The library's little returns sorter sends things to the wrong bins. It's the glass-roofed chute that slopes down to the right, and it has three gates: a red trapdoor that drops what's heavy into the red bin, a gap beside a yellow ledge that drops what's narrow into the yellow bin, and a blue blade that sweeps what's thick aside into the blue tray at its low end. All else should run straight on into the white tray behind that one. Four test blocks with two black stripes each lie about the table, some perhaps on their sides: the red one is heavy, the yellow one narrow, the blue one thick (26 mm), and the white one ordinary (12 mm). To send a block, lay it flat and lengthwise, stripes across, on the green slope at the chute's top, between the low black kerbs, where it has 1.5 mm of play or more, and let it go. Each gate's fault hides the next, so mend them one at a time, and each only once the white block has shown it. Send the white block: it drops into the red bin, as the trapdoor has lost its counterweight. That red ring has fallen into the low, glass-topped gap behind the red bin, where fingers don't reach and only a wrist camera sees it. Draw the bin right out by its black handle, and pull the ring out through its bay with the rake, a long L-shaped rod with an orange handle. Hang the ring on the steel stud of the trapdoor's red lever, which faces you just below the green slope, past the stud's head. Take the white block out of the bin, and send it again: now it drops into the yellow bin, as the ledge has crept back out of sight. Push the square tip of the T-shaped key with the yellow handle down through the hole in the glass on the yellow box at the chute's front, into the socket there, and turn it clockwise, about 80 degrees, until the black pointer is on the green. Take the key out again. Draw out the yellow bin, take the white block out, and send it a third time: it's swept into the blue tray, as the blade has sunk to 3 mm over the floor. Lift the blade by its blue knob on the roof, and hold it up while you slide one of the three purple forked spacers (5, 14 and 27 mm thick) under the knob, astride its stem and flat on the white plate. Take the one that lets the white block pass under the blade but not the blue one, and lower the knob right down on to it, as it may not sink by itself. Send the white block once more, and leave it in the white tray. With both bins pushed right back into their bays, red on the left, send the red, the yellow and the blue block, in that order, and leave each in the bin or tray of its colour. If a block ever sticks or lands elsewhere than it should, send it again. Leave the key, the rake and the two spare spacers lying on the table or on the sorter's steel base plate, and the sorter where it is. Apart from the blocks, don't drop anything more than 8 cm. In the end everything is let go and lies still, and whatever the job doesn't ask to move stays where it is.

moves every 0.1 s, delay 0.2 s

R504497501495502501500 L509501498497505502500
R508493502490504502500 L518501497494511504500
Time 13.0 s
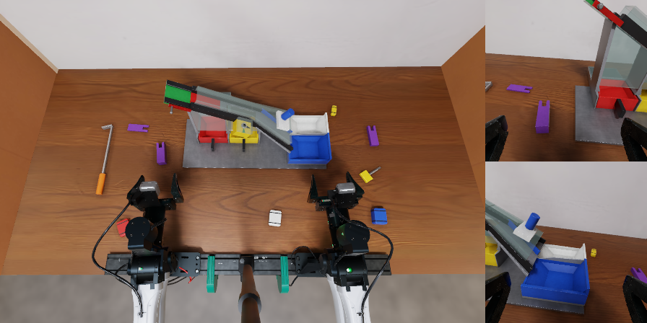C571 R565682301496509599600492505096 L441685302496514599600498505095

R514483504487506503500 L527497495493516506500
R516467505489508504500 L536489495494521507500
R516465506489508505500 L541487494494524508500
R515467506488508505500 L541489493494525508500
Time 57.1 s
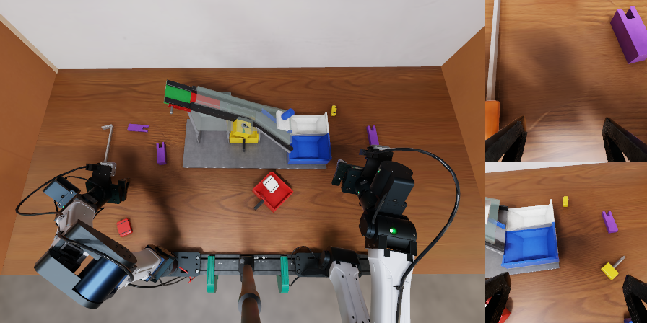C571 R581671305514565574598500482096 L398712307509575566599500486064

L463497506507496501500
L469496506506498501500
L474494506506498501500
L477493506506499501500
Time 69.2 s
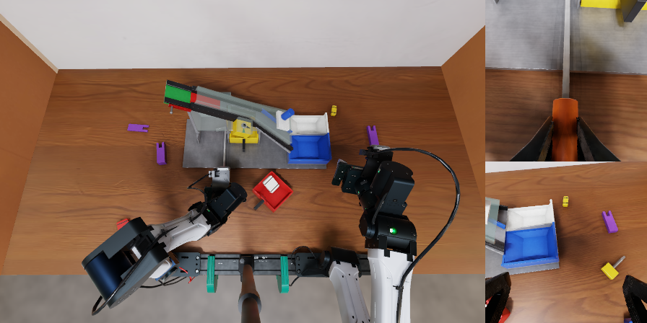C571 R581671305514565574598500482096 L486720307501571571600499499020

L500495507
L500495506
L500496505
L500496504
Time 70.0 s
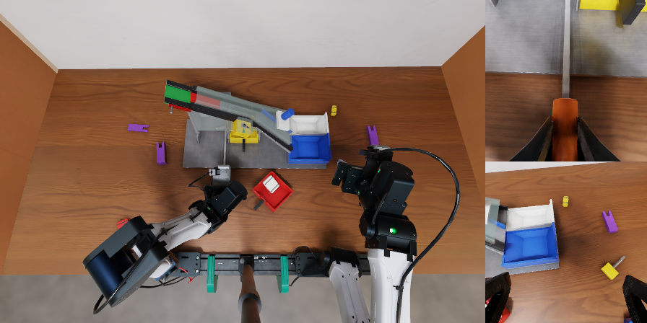C571 R581671305514565574598500482096 L486720308501571570600500498020

L500498502
L500498502
L500498501
L500498501
L499498501
L499498501
L499498501
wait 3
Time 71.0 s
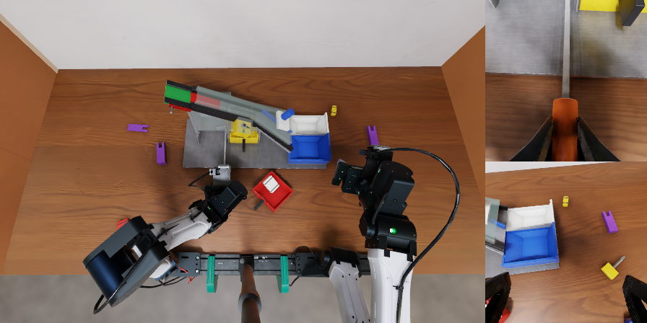C571 R581671305514565574598500482096 L486720308501571570600500499020

hold
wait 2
L501500503498501500508
L501501506496501500500
L501503510494501500500
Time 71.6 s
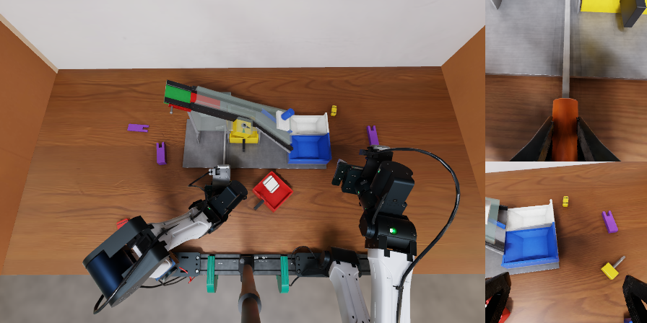C571 R581671305514565574598500482096 L486720308500571571600500499020

L501506510492502501500
L502508510491503501500
L503508510492504500500
L504507511493504499500
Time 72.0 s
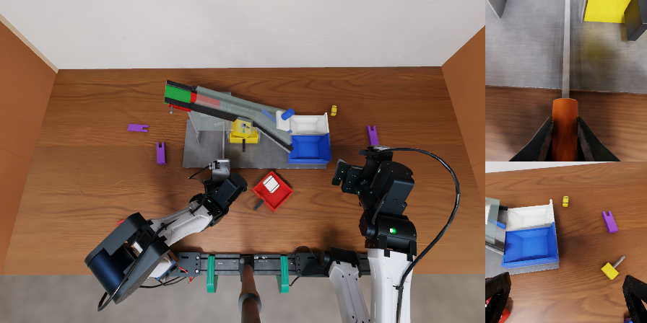C571 R581671305514565574598500482096 L485719312498573569600501501020

L503509511492504500500
L503509512493504500500
L503510513493504500500
L503510515493504500500
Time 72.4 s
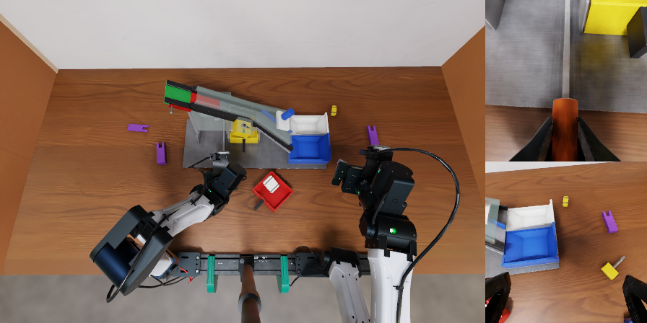C571 R581671305514565574598500482096 L486718318498575567600501501020

L503510517494504499500
L503510518494504499500
L503510517494504499500
L504510510495504499500
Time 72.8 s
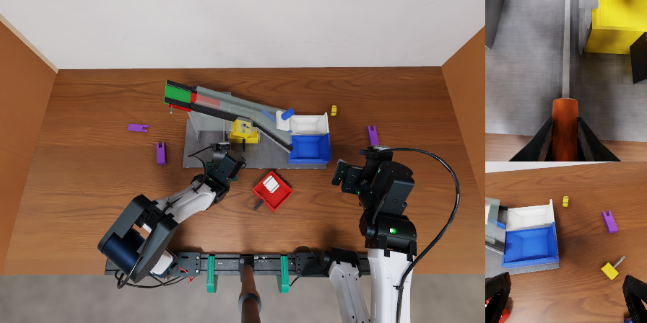C571 R581671305514565574598500482096 L486718325498576565600501501020

L504510508495504499500
L503510508495504500500
L503510509495503499500
L503510506495503499500
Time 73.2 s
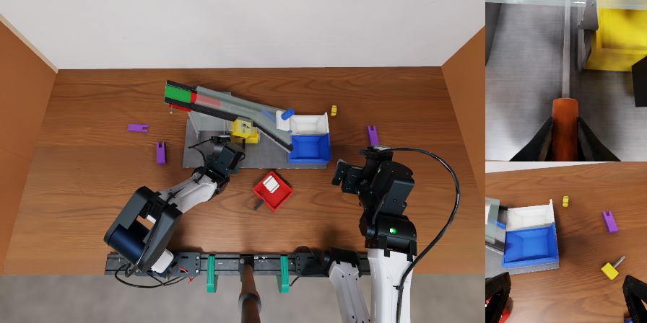C571 R581671305514565574598500482096 L486718331498576565600501501020

L502509504495503499500
L502509504495503499500
L502510504495503499500
L503510505495503499500
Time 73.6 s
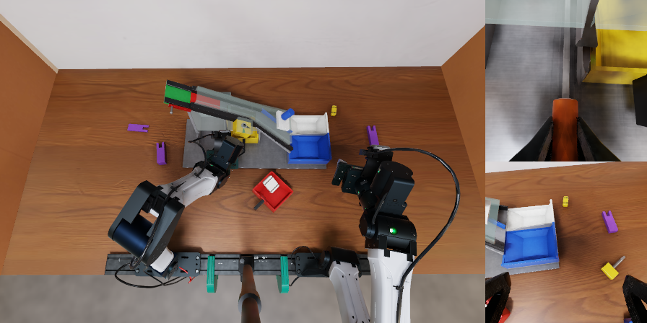C571 R581671305514565574598500482096 L486718334498577564600502501020

L503510503495503499500
L502510500495503499500
L502510497496503499500
L502510496496503499500
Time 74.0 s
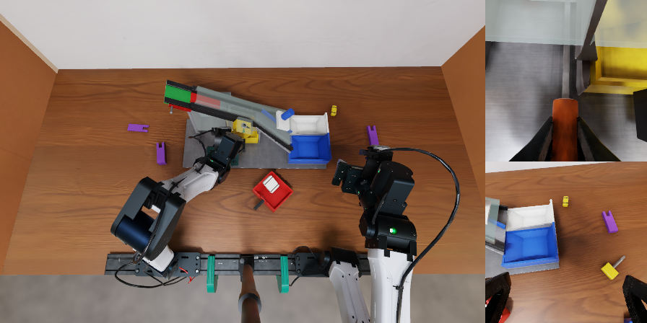C571 R581671305514565574598500482096 L486718337498577564600502500020

L502510496496503499500
L502511496496503499500
L502510496496502499500
L502509496496502499500
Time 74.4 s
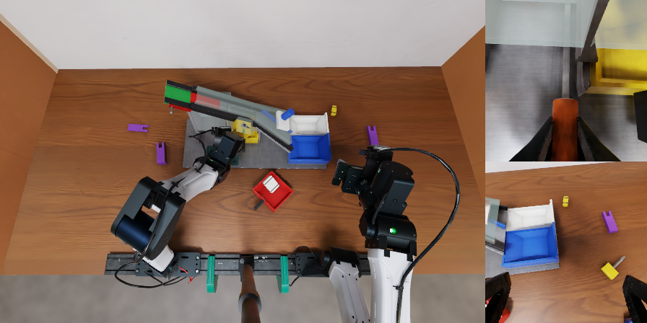C571 R581671305514565574598500482096 L486718338498577564600502500020

L502506497497502499500
L502504497
L502502498
L502501498
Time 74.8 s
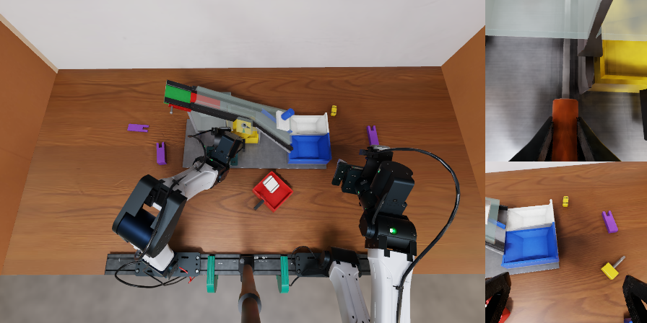C571 R581671305514565574598500482096 L486720337499578562600501499020

hold
hold
hold
hold
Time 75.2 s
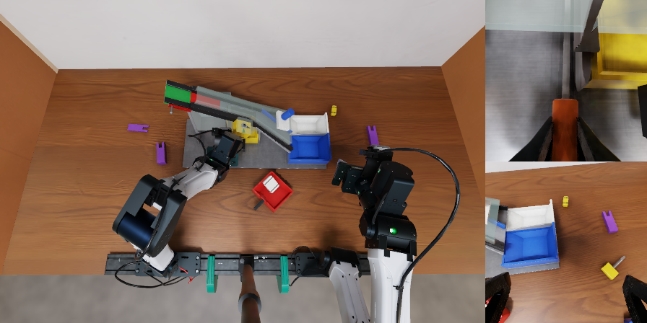C571 R581671305514565574598500482096 L487720337501579561600501498020

hold
L493499501
L487500501
L481500500
L475500499
L474499497
L475496497
